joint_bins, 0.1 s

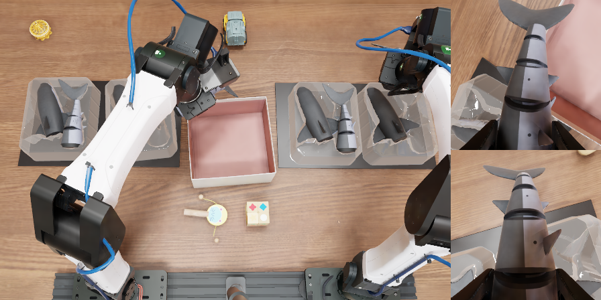R joints -12 107 88 -45 4 4, 446 -360 162, 42 -17 -89, -30 -95 4, 42. L joints -24 104 96 -64 -3 35, 377 89 192, 29 -7 -95, -83 -52 -21, 39. Camera 28 38 907, 31 -2 -95, -1 -100 1

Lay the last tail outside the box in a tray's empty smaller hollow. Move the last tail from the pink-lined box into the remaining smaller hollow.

115 118 115 135 119 111 0 132 130 125 129 123 98 0
